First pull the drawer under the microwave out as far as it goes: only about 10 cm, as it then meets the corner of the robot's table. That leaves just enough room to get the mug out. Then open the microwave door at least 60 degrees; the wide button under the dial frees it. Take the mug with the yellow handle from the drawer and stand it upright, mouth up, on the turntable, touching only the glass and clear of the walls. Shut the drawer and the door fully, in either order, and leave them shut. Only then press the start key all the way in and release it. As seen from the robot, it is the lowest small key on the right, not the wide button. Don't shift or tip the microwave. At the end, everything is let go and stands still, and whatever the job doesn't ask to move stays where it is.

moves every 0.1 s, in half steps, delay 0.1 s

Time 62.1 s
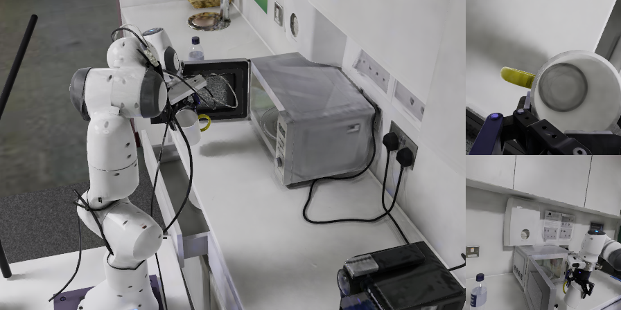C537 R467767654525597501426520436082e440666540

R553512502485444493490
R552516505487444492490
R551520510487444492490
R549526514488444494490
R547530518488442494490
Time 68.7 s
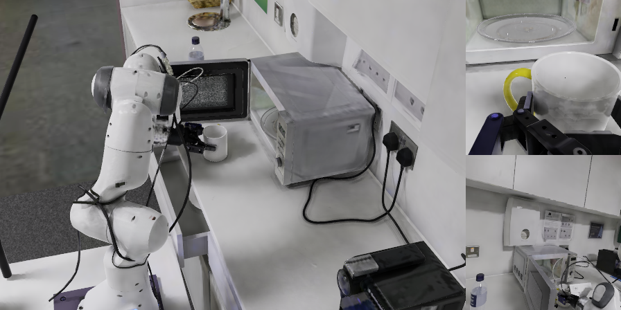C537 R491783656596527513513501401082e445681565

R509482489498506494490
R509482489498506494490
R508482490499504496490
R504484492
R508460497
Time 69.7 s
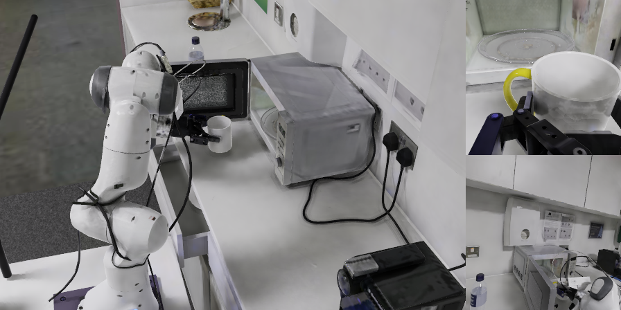C537 R497772659596523513513501401082e446678562

R560440533497472502490
R566454532496472501490
R566460532496472501490
R557468526496476501490
R563472527496482501490
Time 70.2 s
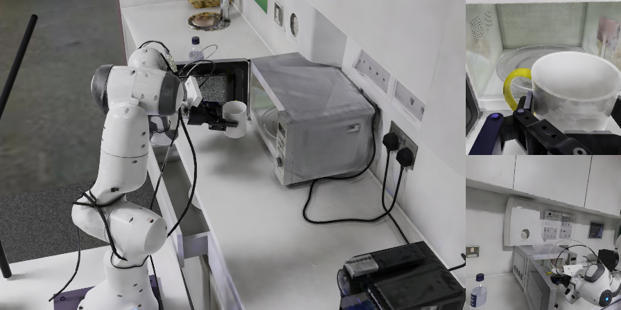C537 R511764666594523526526502404082e448675557

R570476529496488501490
R564480531497490502490
R571488535495492503490
R578498538495492503490
R574502539495494503490
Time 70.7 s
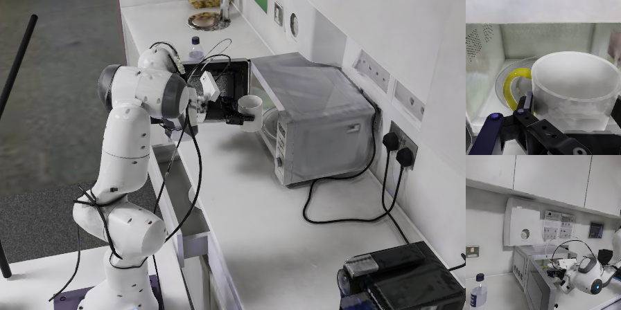C537 R524761670593523528529501404082e452676557

R579504540497494502490
R583504542497494502490
R576502542497492502490
R579502542497492502490
R583502544497492502490
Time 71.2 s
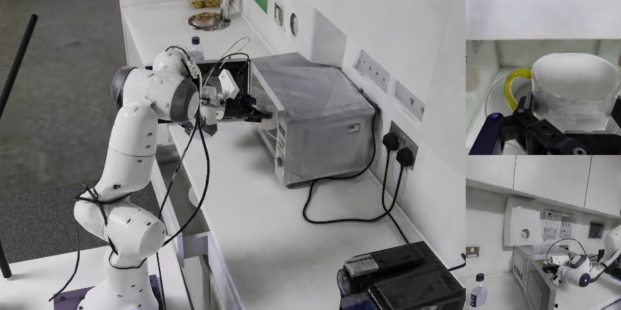C537 R539762674593522528528501404082e458681560

R566502539497492502490
R563508537498492504490
R555512537498492504490
R541510530497492502490
R535512529497492502490
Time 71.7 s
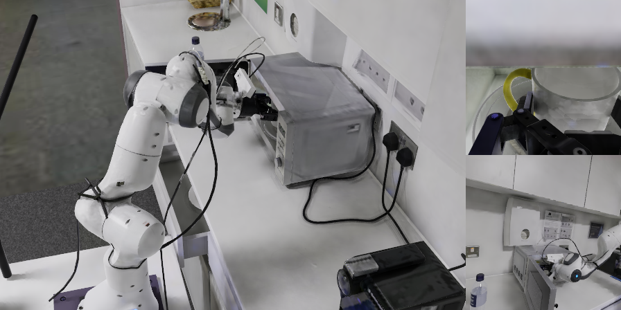C537 R551764678593523528528501404082e464686564

R531514527497492502490
R522510524498492504490
R514512520498492504490
R508514514498492504490
R504508512497492502490
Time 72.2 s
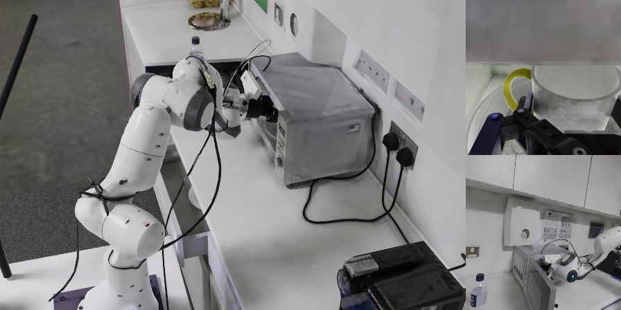C537 R554767680593523528528500404082e466689566

R502508510497492502490
R502508510500494503490
R502508510500494503490
R502510510500494503490
R502510510501494502490
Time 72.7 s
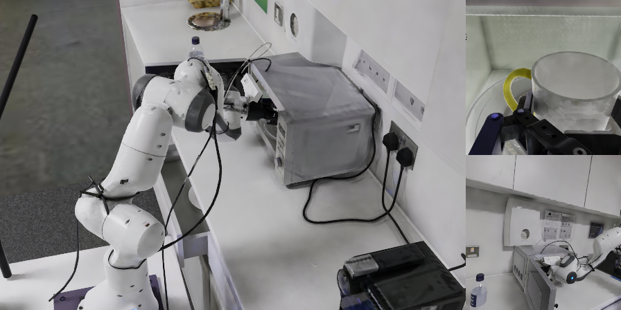C537 R554770680593524528529500404082e467690567

R501510509501494502490
R500510507501494502490
R500510507
R500510507
R499510506
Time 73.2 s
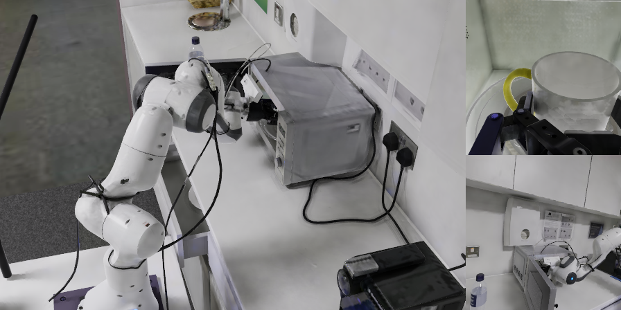C537 R555770681593523528529499404082e467691568

R499510506
R499510506
R499510506
R499510506
R499510506
R499510506
R500510503
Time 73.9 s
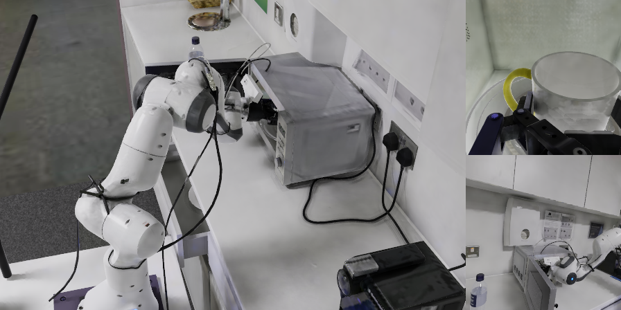C537 R555770681593522530530499405082e467691568

R500510503
R498510501
R498510501
R498510501
R498510501
R498510501
R498510501
R498510501
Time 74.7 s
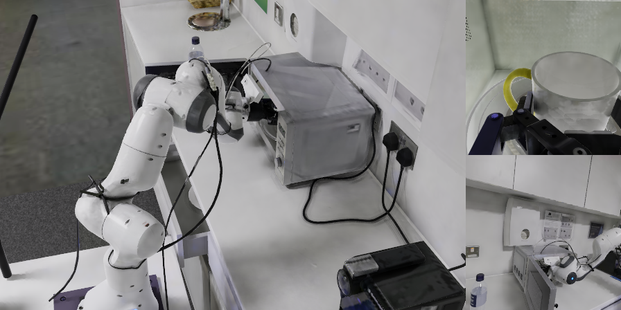C537 R555770682593523530531500405082e468691568

R497510500
R497508500
R497508500
R497508500500500503514
R497508500500500503506
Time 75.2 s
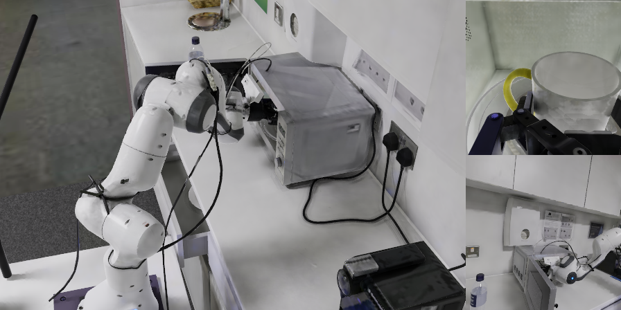C537 R555770682592523530531500405082e468691567

R497508500500500503506
R499506498
R500496497
R502490499
R500488497
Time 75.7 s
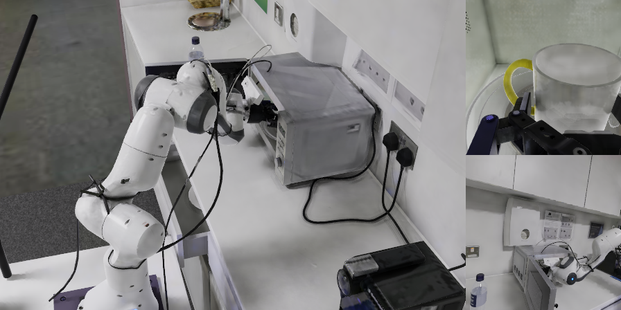C537 R555773682592525531532500405088e468691568

R499490498
R499490498
R499490498
R499490498
R482486488
R465482478
R443476467
R423470454
R405466445
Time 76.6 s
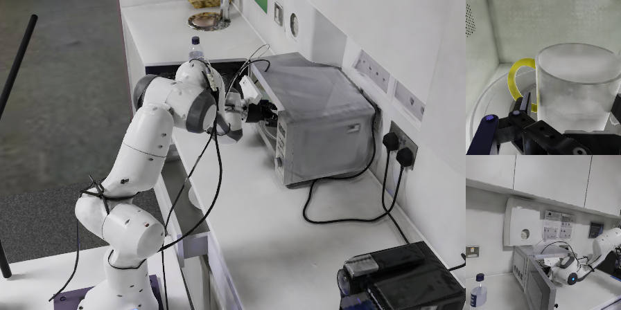C537 R552772682591525532533501406088e467690567

R396464436498506497500
R412468437498506497500
R412470435498508494500
R411474433498508494500
R404476430499508496500
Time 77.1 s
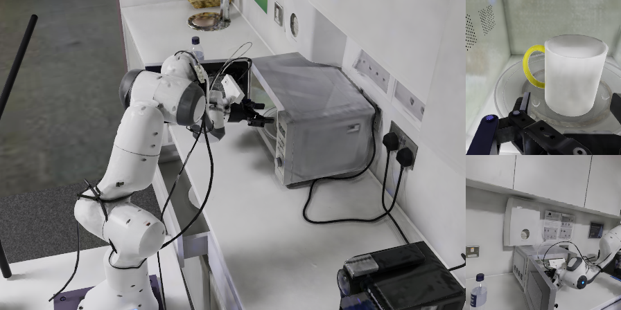C537 R536770679591526534535501406088e460683563

R422478438499508496500
R420476439499508496500
R417476438498508494500
R409478437498508494500
R424478441498508494500
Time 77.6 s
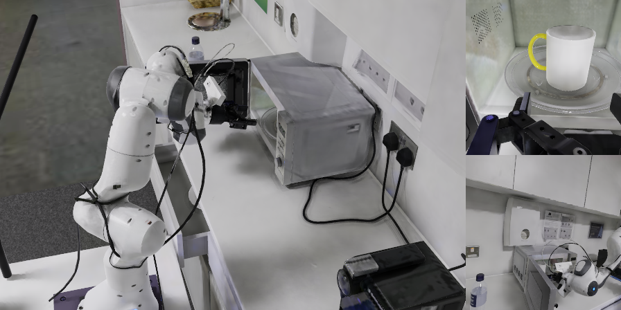C537 R521769674591526533534502406088e454679560

R421478440498508494495
R420478442498508497495
R411480440498508497500
R426480444498506497500
R425480443498506497490
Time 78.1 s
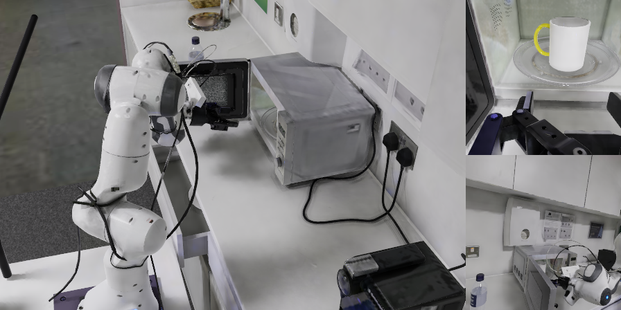C537 R505769671590527533534501406082e448675557

R422484442498508497490
R415484442498508497492
R430484446497508495500
R429486447498508497489
R426488447498508497489
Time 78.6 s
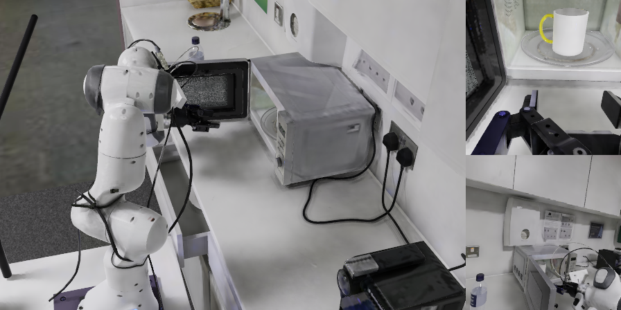C537 R488769668590530533534501406070e443673555

R418490446498508497492
R433488450498506497500
R431490451498506497490
R431494451498508497489
R423496449496508498491
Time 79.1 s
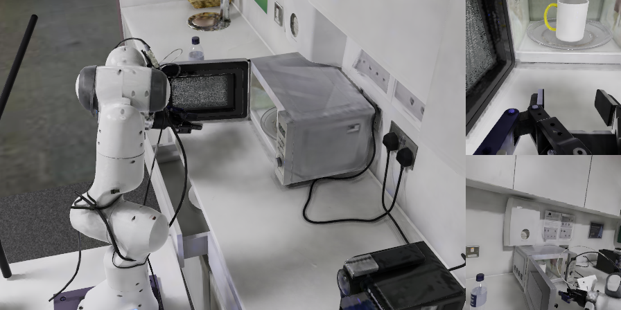C537 R475770666589532533534502406055e439673555

R437496452497508495500
R434502456497508495488
R433508457496508498488
R424518458496508498490
R437514463496508498500
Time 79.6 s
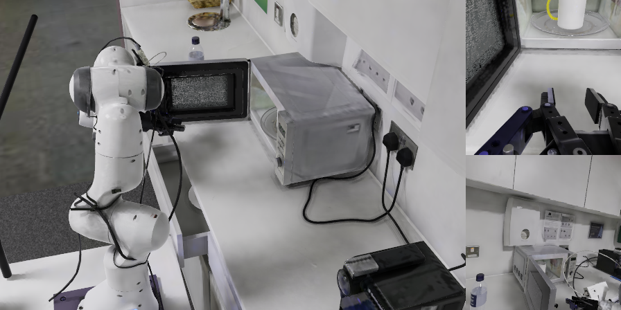C537 R460772663588534533534502406039e436673555

R436520469496508498486
R434526473494508499486
R428532475494508499489
R441526475494510499500
R442534477494510499486
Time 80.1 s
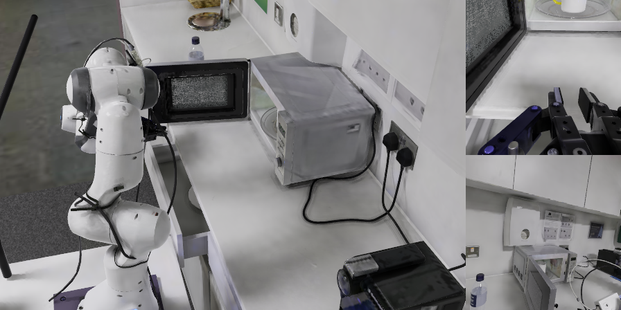C537 R444778660587537533535502406025e433676559

R443542479494510499485
R439552479494510499488
R452542480494508499500
R457552481494508499490
R463560482494510499490
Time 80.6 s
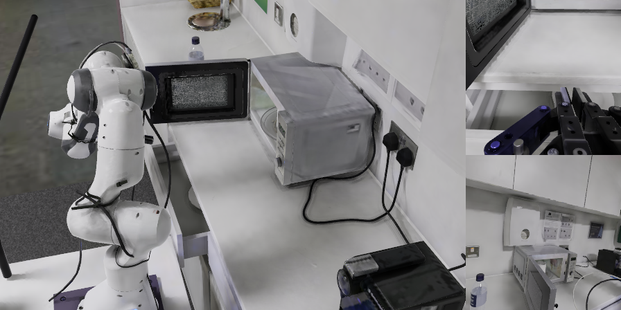C537 R433787660585541533535502406008e430681567

R461570483494510499492
R471556484496510498500
R480562485497508495500
R489568488497508495500
R494578492497506492500
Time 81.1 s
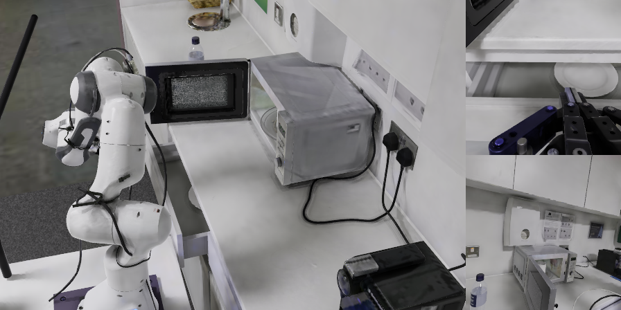C537 R427800659584545531533502406000e429688574

R498560494499504491500
R506564498500504490500
R513568501499502488500
R516564501499502488500
R522550504500502490500
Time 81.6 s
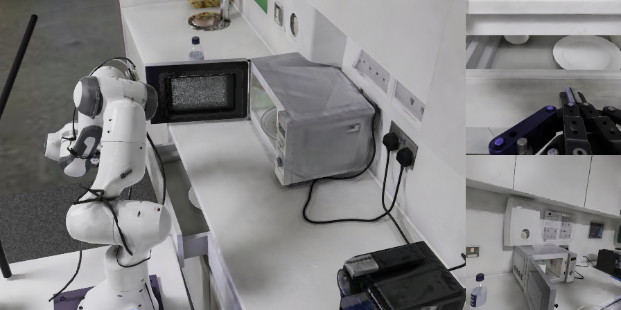C537 R427816659584546529532501405000e428697581

R528532505500502490500
R533510509500500490500
R536496509501500492500
R541490510501500492500
R547488511501500494500
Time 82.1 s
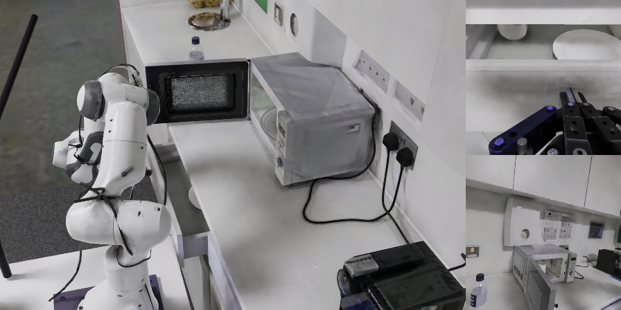C537 R432821661585544528531501405000e429702585

R565490516
R589490523
R610488528498500494500
R617486527498500494500
R604482522497498492500
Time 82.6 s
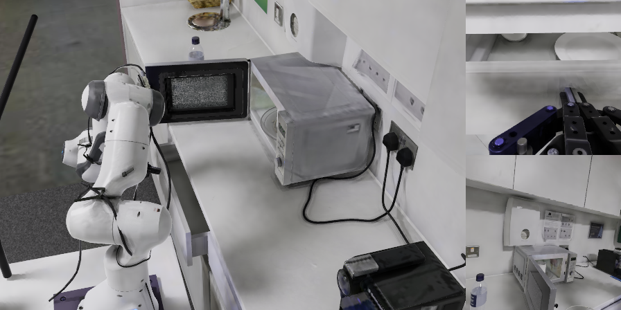C537 R442823665585544528530503405000e433702585

R589480515495498493500
R570480509495498493500
R553480506495496493500
R538478502495496493500
R534478500493496493500
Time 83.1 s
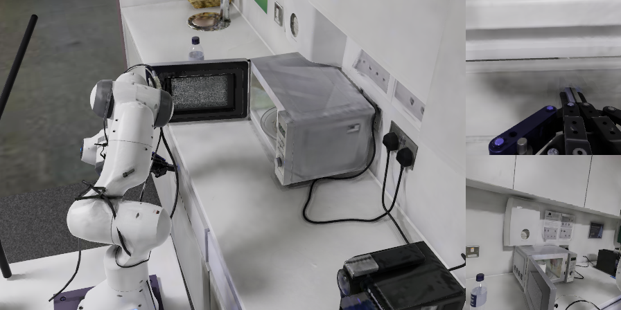C537 R453823669585544528530503405000e438702585

R534478500494496495500
R536478502494496495500
R538478502495496493500
R541478503495496493500
R542478504495496493500
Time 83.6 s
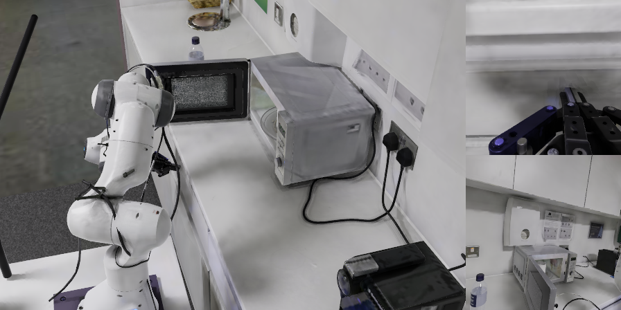C537 R456823670585544528530503405000e438702585

R540478501494498492500
R540476501494498492500
R540476501494498492500
R540476501494498492500
R540476501494498492500
R540476501494498492500
R540476501494498492500
R540476501494498492500
R540476501495498493500
R510476498495498493500
R479474495497498492500
R463472492496498491500
